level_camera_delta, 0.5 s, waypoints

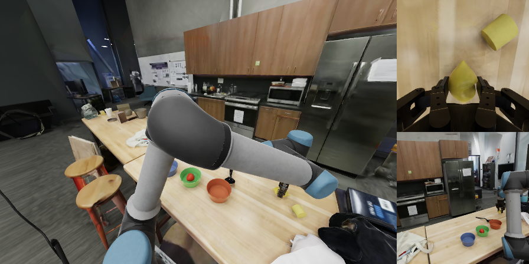R 365 537 427, -1 100 0, -60 0 -80, 41. Camera 576, -2 44 90, 100 5 0

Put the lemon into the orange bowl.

R502462500500500499460
